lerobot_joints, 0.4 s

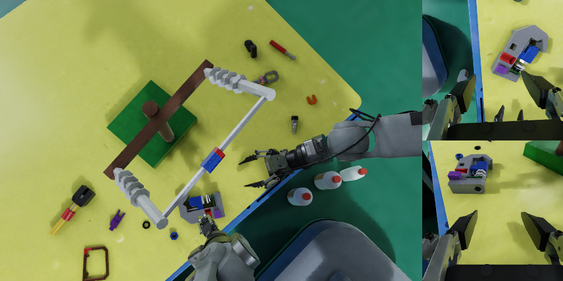R joints -18 34 -53 98 51 -5 -13, 456 -31 41, 38 73 -57, 88 -47 -1, 65. L joints -63 -71 126 -115 96 -23 -5, 404 122 100, 15 -13 -98, 99 5 14, 64. Camera 463 91 957, 14 -13 -98, -67 -74 0
{"right_j1.pos": -18.2, "right_j2.pos": 34.0, "right_j3.pos": -52.9, "right_j4.pos": 97.7, "right_j5.pos": 51.2, "right_j6.pos": -5.3, "right_j7.pos": -12.9, "right_grip.pos": 65, "left_j1.pos": -62.7, "left_j2.pos": -71.3, "left_j3.pos": 126.2, "left_j4.pos": -114.6, "left_j5.pos": 95.6, "left_j6.pos": -23.1, "left_j7.pos": -4.8, "left_grip.pos": 64}

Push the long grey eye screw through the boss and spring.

{"right_j1.pos": -15.3, "right_j2.pos": 31.1, "right_j3.pos": -52.1, "right_j4.pos": 93.6, "right_j5.pos": 51.7, "right_j6.pos": -5.5, "right_j7.pos": -19.9, "right_grip.pos": 63, "left_j1.pos": -60.1, "left_j2.pos": -73.5, "left_j3.pos": 125.7, "left_j4.pos": -112.3, "left_j5.pos": 103.0, "left_j6.pos": -22.7, "left_j7.pos": -9.1, "left_grip.pos": 64}
